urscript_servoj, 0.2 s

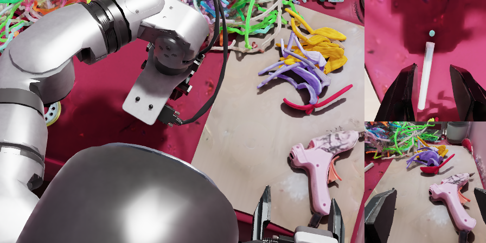R joints 52 -16 13 -44 7 -4 3, 163 -137 112, 94 17 -29, 18 -98 -2, 80. L joints -79 34 -77 36 20 -63 -77, 262 96 38, -16 12 -98, 16 98 9, 32. Camera 64 -12 775, 21 8 -97, 35 -94 0
servoj([0.9082, -0.2860, 0.2345, -0.7611, 0.1279, -0.0763, 0.0446]) # right
rq_move(0) # right
servoj([-1.3770, 0.5936, -1.3486, 0.6280, 0.3489, -1.0978, -1.3517]) # left
rq_move(152) # left

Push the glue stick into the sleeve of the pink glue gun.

servoj([-1.4204, 0.5380, -1.3768, 0.7315, 0.4175, -1.1897, -1.2817]) # left
rq_move(153) # left
